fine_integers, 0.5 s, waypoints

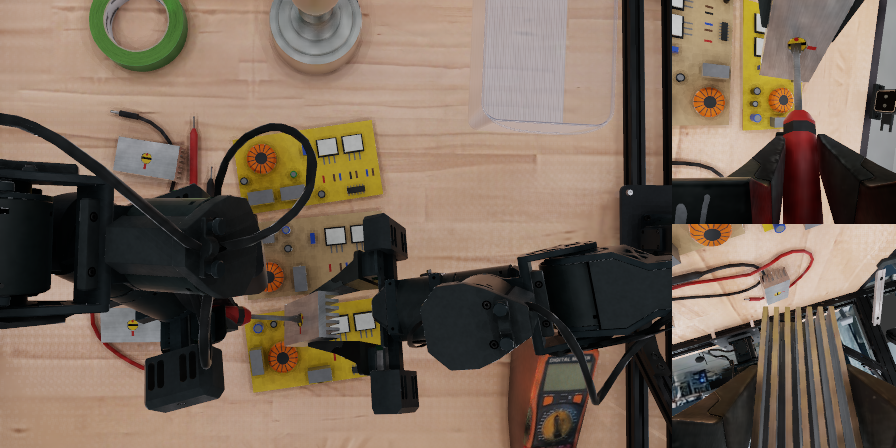R -84 -15 170, -17 86 -48, -95 -2 30, 44. L -74 73 207, -39 -36 -85, -88 -13 46, 17. Camera -4 -11 704, 3 -4 -100, 1 -100 4
-8359,-1497,16963,-15191,17763,12132,4400,-7394,7330,20708,20251,-16160,-1152,1695

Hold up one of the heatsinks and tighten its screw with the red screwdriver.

-8417,-1481,16920,-15194,17760,12117,0,-7530,7285,20909,19446,-19881,2193,0
